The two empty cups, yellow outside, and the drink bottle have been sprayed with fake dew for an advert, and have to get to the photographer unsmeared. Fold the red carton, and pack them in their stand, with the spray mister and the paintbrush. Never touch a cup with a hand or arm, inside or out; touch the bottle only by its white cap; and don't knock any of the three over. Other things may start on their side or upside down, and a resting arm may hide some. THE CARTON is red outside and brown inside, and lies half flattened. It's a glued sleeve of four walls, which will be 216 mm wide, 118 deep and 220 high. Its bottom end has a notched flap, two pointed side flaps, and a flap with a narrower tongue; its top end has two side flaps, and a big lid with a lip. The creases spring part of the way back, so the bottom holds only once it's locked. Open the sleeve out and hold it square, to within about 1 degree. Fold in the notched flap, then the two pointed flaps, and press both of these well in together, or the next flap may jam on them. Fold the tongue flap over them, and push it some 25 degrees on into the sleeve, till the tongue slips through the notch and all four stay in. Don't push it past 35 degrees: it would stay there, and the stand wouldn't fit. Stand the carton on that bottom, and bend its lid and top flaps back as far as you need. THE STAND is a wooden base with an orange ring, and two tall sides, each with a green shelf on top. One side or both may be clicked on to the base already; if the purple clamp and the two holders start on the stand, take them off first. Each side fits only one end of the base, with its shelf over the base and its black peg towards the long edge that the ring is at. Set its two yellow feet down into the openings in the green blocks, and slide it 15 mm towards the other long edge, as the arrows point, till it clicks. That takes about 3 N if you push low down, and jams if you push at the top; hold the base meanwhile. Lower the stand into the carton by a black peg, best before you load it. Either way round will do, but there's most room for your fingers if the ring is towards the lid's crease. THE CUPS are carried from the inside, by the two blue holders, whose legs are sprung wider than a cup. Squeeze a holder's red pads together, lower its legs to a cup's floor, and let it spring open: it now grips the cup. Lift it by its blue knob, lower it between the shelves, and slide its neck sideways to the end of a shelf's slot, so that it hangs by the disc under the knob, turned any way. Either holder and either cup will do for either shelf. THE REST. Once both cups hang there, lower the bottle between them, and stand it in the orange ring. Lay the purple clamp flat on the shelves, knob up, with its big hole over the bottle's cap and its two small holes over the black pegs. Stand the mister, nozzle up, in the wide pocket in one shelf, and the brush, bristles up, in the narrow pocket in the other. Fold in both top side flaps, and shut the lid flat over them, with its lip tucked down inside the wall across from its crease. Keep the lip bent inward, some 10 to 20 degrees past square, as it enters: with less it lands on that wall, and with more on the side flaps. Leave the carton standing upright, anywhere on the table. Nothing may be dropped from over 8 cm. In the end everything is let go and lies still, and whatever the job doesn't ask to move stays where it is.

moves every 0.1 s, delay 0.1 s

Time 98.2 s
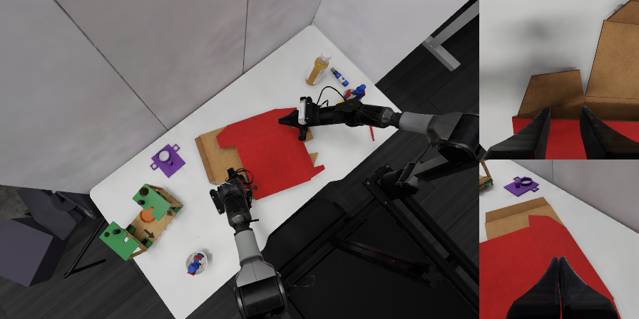C579 R536693324415553508510500600000 L504715269513598513457494590029

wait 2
L501500498503500501500
L502500496505500502500
L504500492510500505500
L506500490514501508500
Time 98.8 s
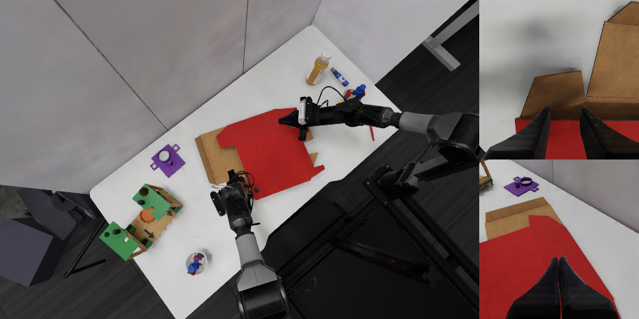C579 R536693324415553508510500600000 L504715268511598517457490590029

L507500487517502510500
L506499487519502511500
L505500487520502510500
L505501487520502510500
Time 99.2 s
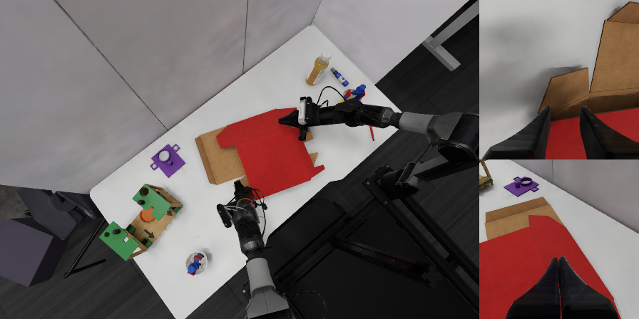C579 R536693324415553508510500600000 L507715262502594534461469587029

L505504488520502509500
L505505489520502509500
L503506491519502508500
L502505493516501506500
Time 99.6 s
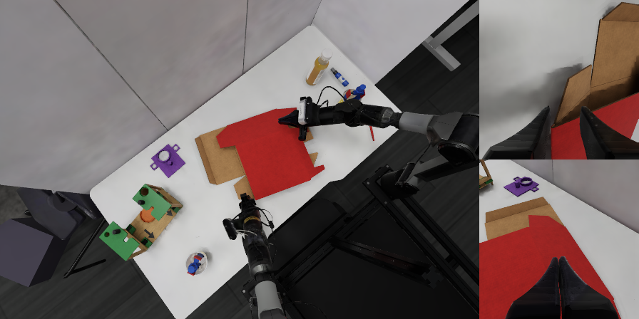C579 R536693324415553508510500600000 L509717256494585553469448580029

L502503496514501504500
L502502498512501503500
L502501498510501502500
L501502497509501502500
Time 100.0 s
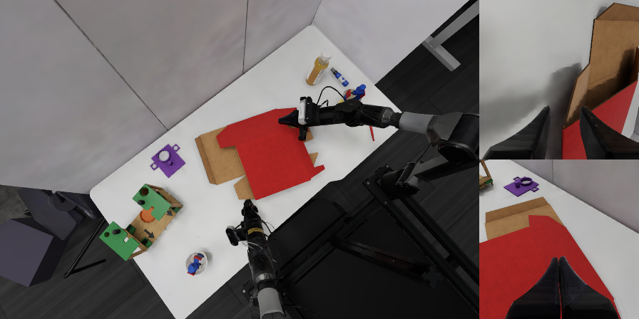C579 R536693324415553508510500600000 L509719254491575565474435571029

L501504496507501501500
L501504496506501501500
L501504497505500501500
L500503498503499500500
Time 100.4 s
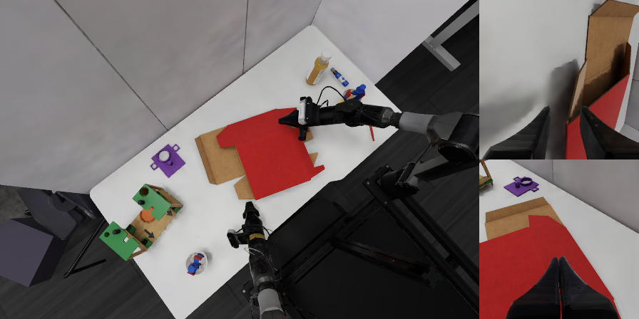C579 R536693324415553508510500600000 L510719252491569572477428566029

L499503499
L498503500
L498503500
L498503500
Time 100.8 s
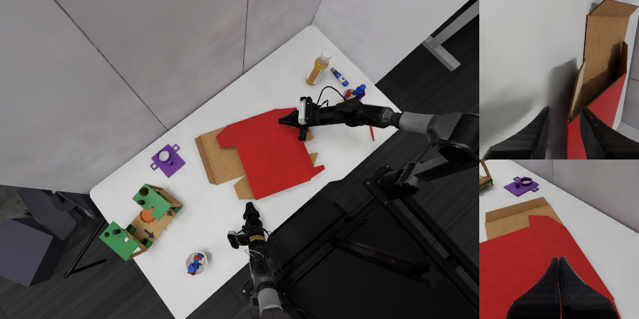C579 R536693324415553508510500600000 L510719252491567573477427564029

L498503500
L499502500
hold
hold
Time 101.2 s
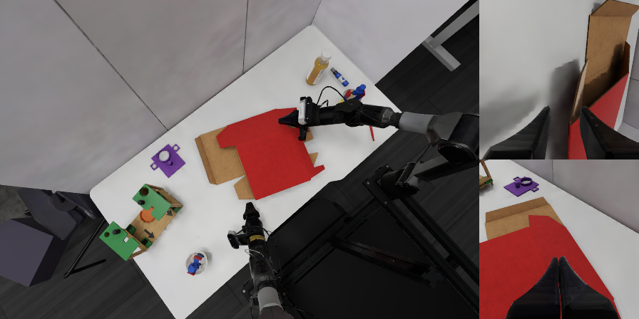C579 R536693324415553508510500600000 L510720252491568573477427565029

hold
hold
hold
L499501503
L498502506501501501500
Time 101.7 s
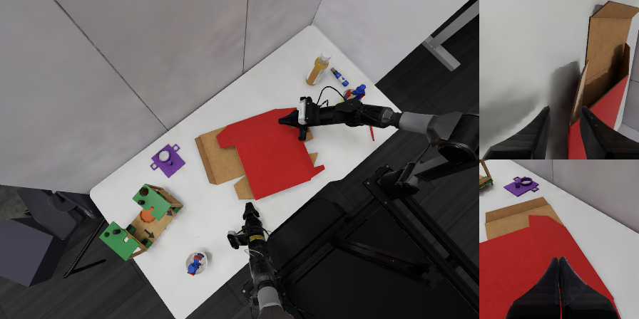C579 R536693324415553508510500600000 L510720252490568573476427565029

L496505514502501501500
L496506521504501502500
L495506525505501502500
L495506525505501502500
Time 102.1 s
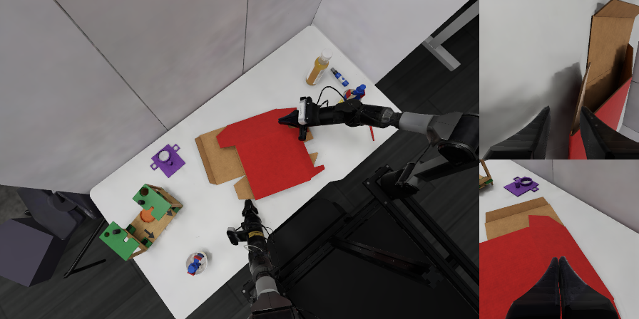C579 R536693324415553508510500600000 L510722255490568573476427564029

L495506523505501502500
L496505521504501502500
L497502515503502502500
L498501511503502502500
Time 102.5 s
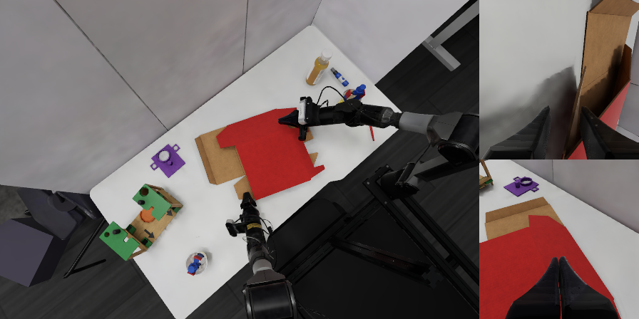C579 R536693324415553508510500600000 L508726262489564576477424561029

L499501508502502502500
L499499507502502502500
L500498505
L500498504
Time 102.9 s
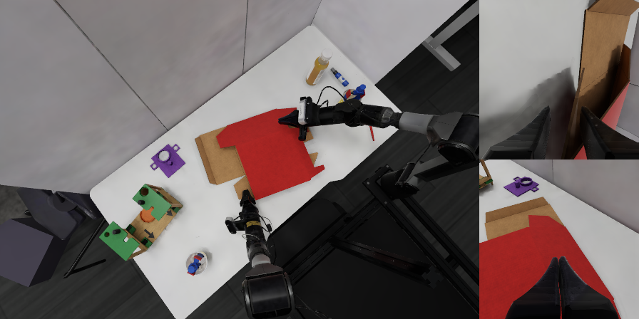C579 R536693324415553508510500600000 L508727264489563577477423560029

L500498503
L500497503500501501471
L500496504500501502471
L499495504500501501485
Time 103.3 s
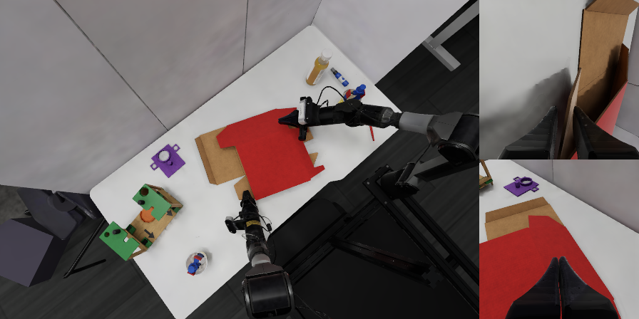C579 R536693324415553508510500600000 L507725265489561579478421558009

L500500499497501500500
L500501497496501500500
L500499498496501500500
L500498499496501500498
